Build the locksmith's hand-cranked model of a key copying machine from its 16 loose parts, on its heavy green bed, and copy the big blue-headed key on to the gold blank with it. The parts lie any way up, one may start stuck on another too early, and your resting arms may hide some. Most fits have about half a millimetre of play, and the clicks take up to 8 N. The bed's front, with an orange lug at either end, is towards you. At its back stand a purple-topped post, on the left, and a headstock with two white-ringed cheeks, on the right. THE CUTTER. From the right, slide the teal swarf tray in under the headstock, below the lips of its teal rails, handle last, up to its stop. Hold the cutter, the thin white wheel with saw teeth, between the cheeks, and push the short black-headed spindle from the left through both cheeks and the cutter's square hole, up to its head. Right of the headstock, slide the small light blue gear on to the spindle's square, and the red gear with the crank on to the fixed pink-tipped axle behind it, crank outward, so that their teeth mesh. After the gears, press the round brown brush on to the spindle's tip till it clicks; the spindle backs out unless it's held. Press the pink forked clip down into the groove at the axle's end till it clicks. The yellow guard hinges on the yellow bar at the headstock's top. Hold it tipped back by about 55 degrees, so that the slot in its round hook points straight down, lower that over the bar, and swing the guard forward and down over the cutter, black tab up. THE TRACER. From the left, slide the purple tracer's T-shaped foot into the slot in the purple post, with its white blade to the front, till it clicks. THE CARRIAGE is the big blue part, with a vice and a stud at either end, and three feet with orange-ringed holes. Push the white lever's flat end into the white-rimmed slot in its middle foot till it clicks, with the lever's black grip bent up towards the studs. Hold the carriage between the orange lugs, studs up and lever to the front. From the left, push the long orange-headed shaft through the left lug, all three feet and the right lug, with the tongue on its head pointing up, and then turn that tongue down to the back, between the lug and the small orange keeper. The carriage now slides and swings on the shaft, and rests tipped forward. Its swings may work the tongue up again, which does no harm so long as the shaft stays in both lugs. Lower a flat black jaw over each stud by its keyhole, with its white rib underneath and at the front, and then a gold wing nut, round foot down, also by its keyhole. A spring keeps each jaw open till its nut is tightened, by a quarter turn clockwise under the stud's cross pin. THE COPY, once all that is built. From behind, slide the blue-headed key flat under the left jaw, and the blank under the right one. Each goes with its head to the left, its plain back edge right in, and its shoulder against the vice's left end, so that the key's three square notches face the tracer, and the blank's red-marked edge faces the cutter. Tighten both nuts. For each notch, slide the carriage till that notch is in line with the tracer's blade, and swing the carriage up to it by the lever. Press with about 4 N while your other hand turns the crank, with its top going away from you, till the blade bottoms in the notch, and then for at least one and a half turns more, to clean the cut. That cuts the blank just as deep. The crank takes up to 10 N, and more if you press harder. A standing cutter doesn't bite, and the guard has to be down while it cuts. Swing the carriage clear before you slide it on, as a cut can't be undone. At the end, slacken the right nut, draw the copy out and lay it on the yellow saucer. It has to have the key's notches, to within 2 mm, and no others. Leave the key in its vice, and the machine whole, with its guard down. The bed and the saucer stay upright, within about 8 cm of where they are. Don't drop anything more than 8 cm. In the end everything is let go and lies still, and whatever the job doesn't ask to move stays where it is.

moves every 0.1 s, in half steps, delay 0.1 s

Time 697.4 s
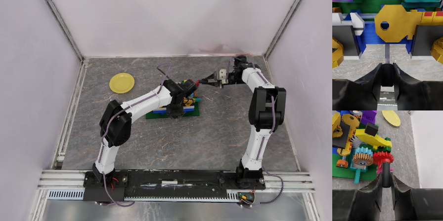C561 R535703405403522508495449586015 L500718365497596528600501505019

R498520566500500500490 L509482525508498492490
R498536566499500497490 L509482525508498492490
R498552560 L509482525508498492490
R500566552 L509482525508498492490
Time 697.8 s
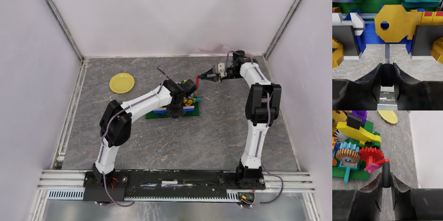C561 R534704413403522507496451587015 L500718365497596528600501505019

R501578538499500497490 L509482525508498492490
R503590529498500495490 L509482525508498492490
R503600514496502494490 L509482525508498492490
R502608501492502492490 L509482525508498492490
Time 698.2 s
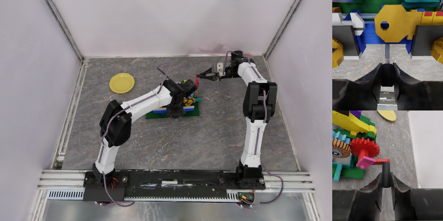C561 R534709417402520507496450586015 L500718365497596528600501505019

R506608481490502493490 L509482525508498492490
R509608465485502494490 L509482525508498492490
R508602445478502495490 L509482525508498492490
R505592426474502495490 L509482525507498494490
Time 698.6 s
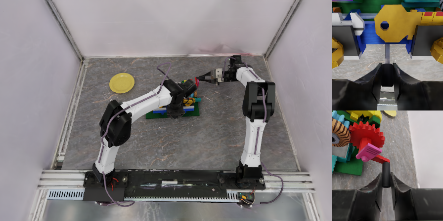C561 R534717418402520509496443582015 L500718365497596528600501505019

R503566410470500498490 L509482525508498492490
R502526418483500499490 L509482525508498492490
R506496440 L509482525508498492490
R504484445 L509482525508498492490
